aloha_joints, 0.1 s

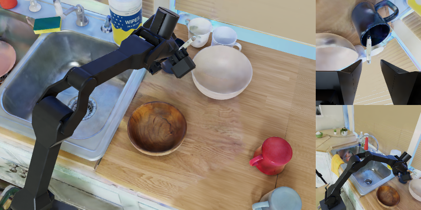R joints -17 127 103 -16 -4 -154, 589 -168 161, 75 -16 -64, 49 79 38, 35. Camera -33 -339 898, 47 18 -86, 36 -93 0
[-0.296, 2.213, 1.806, -0.285, -0.067, -2.682, 0.41]

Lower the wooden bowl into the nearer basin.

[-0.288, 2.085, 1.667, -0.391, -0.039, -2.364, 0.48]
